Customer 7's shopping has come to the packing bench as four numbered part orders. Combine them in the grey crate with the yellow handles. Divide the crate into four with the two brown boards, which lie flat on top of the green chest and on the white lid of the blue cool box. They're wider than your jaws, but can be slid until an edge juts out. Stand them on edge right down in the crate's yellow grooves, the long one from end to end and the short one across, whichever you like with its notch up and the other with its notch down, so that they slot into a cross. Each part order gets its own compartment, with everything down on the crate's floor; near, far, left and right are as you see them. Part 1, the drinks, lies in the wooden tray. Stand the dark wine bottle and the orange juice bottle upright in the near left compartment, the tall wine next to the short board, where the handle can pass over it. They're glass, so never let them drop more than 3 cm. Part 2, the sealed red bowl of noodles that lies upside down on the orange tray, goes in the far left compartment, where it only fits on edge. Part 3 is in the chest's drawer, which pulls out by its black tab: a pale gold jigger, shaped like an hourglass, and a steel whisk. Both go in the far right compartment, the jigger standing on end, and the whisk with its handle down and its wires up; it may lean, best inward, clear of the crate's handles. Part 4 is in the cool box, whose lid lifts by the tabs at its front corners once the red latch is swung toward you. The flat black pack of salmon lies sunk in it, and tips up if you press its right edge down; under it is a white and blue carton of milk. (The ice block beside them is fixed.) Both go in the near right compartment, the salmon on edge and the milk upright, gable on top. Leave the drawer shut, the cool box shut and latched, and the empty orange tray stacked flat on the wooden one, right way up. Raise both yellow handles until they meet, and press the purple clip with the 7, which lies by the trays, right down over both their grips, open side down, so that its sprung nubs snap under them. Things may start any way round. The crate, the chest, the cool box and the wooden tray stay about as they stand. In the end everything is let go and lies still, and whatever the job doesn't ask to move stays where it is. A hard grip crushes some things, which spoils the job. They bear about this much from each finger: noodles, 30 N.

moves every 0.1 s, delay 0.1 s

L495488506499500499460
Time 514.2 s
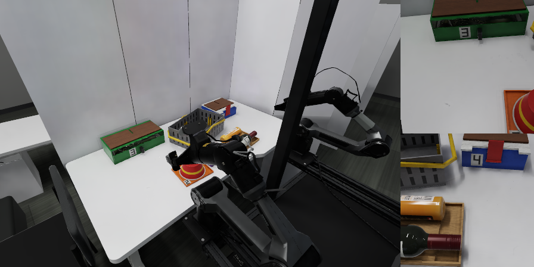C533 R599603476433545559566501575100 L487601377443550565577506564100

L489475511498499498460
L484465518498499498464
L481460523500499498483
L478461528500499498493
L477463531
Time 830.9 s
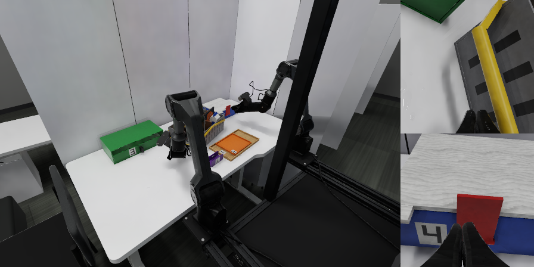C533 R552641539431536563566496575000 L471652458487549586558434547000

R500528449492477501500 L498510509
R501523461493484500500 L499507503
R502519460492485501500 L500503504
R503518456490484503500 L501500506
R504517463490487502500 L501500506
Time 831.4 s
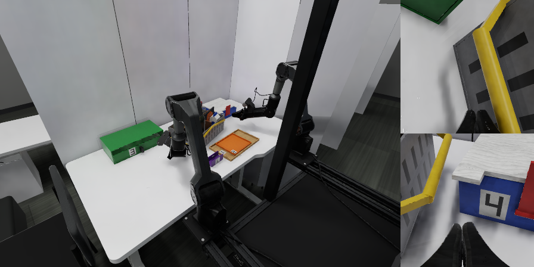C533 R551645524415533542545502589000 L471654461487550586558434547000

R503515474492491500500 L499486503497497500500
R503514486494496498500 L497470501496495500500
R504514491495499497500 L497460502495494500500
R504514492496499496500 L499456504494494500500
R504514492496499496500 L500469505496496499500
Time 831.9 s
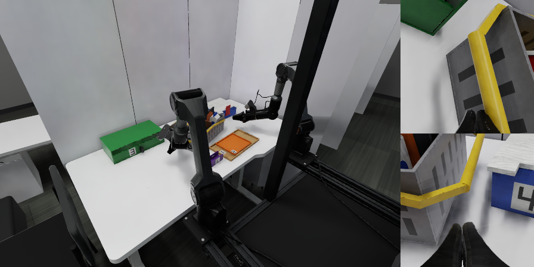C533 R551646518411531532536507593000 L471645461483554582558438553000

R504511494496500497500 L502468508497496499500
R503509496497500497500 L504464510497496498500
R502506497 L505470510498497498500
R501504499 L507467513498497497500
R500502499 L510465516497497496500
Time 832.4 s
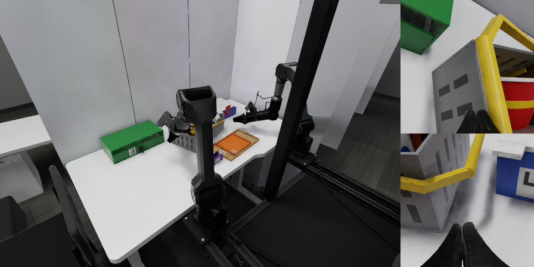C533 R552648517411535531536509593000 L471633463479559578555441559000

L509472513498497497500
L511471515497497497500
L513470518495498496500
L516468521494497495500
L518468522494498494500
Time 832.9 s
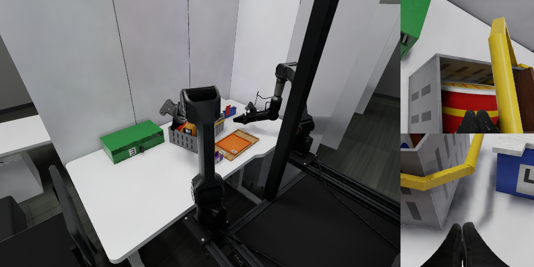C533 R552649517412535531536509593000 L474621470478563575551442564000

L517475520494498494500
L516481519494498494500
L516488519493498493500
L517491520493497492500
L517492520493498493500
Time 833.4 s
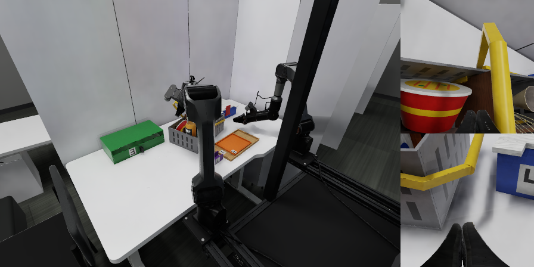C533 R552649517412535531536509593000 L480609478480568571547444568000

L518493519493498493500
L518496519493498493500
L518497518493498493500
L517499518493498493500
L517499517493498493500
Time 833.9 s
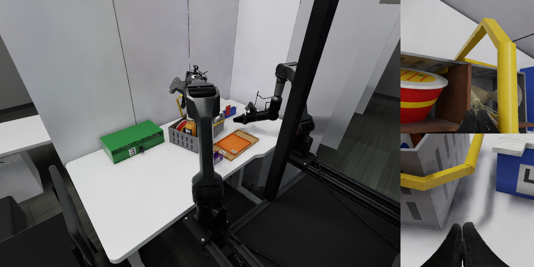C533 R552649517412535531536509593000 L485605487483574565543446572000

L517501515494498494500
L516501514495499495500
L512503509496499496500
L511503508497499496500
L510503508497499496500
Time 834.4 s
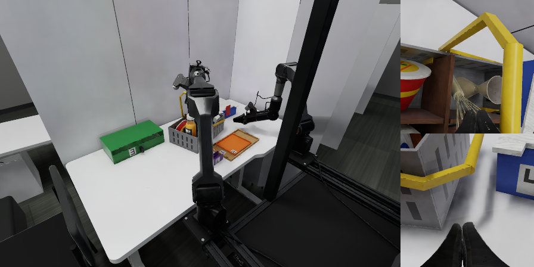C533 R552649517412535531536509593000 L489604493486578561539447576000

L511502508497499496500
L510503505497499497500
L510503505497499497500
L510503506497499497500
L510503507497499497500
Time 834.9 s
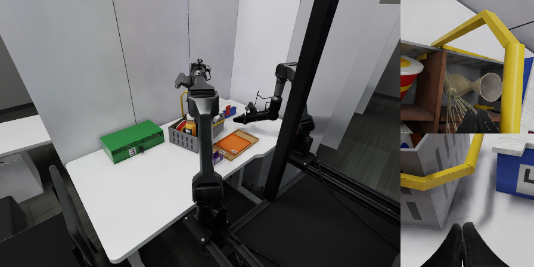C533 R552649517412535531536509593000 L491604496487579560538448577000

L509503506497499497500
L508504503497500497500
L507503502
L508503503
L507503503
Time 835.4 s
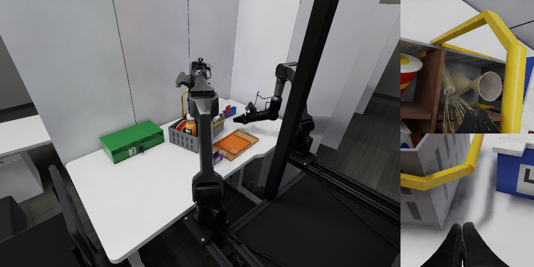C533 R552649516412535531536509593000 L492604497487581558536450578000

L507503503
L507503503
L507502503
L506502502
L506502502
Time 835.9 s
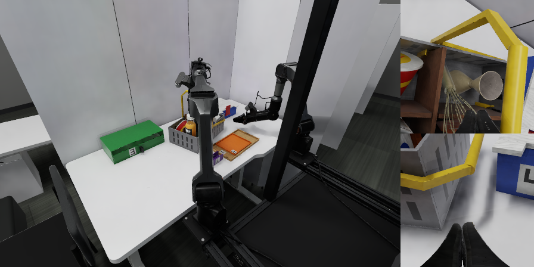C533 R552649516412535531536509593000 L492604497487581557536450579000

L506502502
R487505504 L501503496
R473510509 L496503489
R471510511 L495503487501500500500
R473508513 L493488477501503503500
R476508513 L492476468501506507500
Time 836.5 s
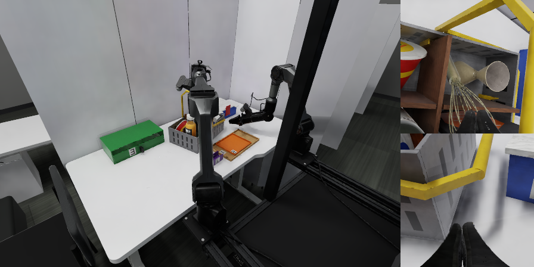C533 R545652517411536529535510593000 L494607494491582556535450579000

R482505511 L491475471501506507500
R481506511 L495475473501510510500
R479506511 L499477473501514512500
R483504510 L502480472500518515500
R491501507 L504481473500520516500
